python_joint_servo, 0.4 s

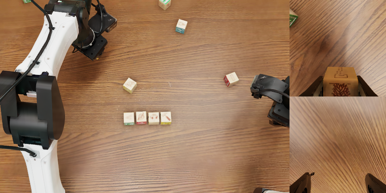R joints -15 87 68 -73 -1 -75, 243 -316 133, -1 0 -100, 87 -49 -1, 62. L joints -9 127 107 -59 6 30, 466 161 74, 16 -14 -98, -64 -77 0, 30. Camera 28 30 890, 33 -1 -94, -3 -100 0
right.servo_j([-0.269, 1.510, 1.186, -1.276, -0.010, -1.312])
right.gripper.move(0.062)
left.servo_j([-0.150, 2.224, 1.861, -1.031, 0.101, 0.524])
left.gripper.move(0.030)

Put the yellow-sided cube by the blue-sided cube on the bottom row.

left.servo_j([-0.260, 2.011, 1.610, -0.983, 0.160, 0.658])
left.gripper.move(0.018)
